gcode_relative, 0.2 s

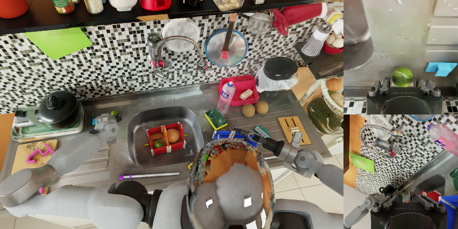R 382 -137 309, 44 89 -11, 43 -32 -84, 16. L 499 469 126, 67 21 -71, -29 96 0, 48. Camera -108 80 1127, 54 7 -84, 12 -99 0

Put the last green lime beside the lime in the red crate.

T1 G91 G1 X0.0 Y0.0 Z0.0 A0.0 B0.0 C0.0 S16.3
T2 G91 G1 X-1.8 Y-6.3 Z34.2 A-0.5 B-1.0 C-1.3 S32.3
